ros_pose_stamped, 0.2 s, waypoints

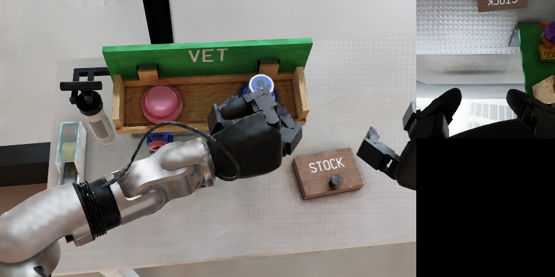R 297 -228 232, 79 -1 -61, 1 100 0, 55, tips -14 49 130, -16 114 128, -47 42 59. L 340 -39 257, 91 -23 -34, -25 -97 -2, 49, tips 10 54 126, 10 112 133, 45 42 55. Camera 51 56 776, 43 -4 -90, -10 -100 0
right_pose: {position: {x: 0.2970, y: -0.2277, z: 0.2323}, orientation: {x: 0.007, y: 0.898, z: -0.001, w: 0.439}}
right_gripper: {position: 0.0553}
right_thumb: {thumb_x: -0.0142, thumb_y: 0.0493, thumb_z: 0.1299}
right_index: {index_x: -0.0161, index_y: 0.1142, index_z: 0.1276}
right_middle: {middle_x: -0.0475, middle_y: 0.0421, middle_z: 0.0591}
left_pose: {position: {x: 0.3400, y: -0.0394, z: 0.2574}, orientation: {x: 0.811, y: -0.107, z: 0.572, w: 0.065}}
left_gripper: {position: 0.0487}
left_thumb: {thumb_x: 0.0099, thumb_y: 0.0542, thumb_z: 0.1260}
left_index: {index_x: 0.0103, index_y: 0.1118, index_z: 0.1333}
left_middle: {middle_x: 0.0451, middle_y: 0.0418, middle_z: 0.0555}

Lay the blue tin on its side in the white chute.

right_pose: {position: {x: 0.2970, y: -0.2276, z: 0.2320}, orientation: {x: 0.007, y: 0.899, z: -0.001, w: 0.439}}
right_gripper: {position: 0.0602}
right_thumb: {thumb_x: -0.0142, thumb_y: 0.0494, thumb_z: 0.1299}
right_index: {index_x: -0.0159, index_y: 0.1136, index_z: 0.1276}
left_pose: {position: {x: 0.3371, y: -0.0435, z: 0.2601}, orientation: {x: 0.807, y: -0.110, z: 0.576, w: 0.070}}
left_gripper: {position: 0.0554}
left_thumb: {thumb_x: 0.0098, thumb_y: 0.0549, thumb_z: 0.1260}
left_index: {index_x: 0.0102, index_y: 0.1113, index_z: 0.1332}
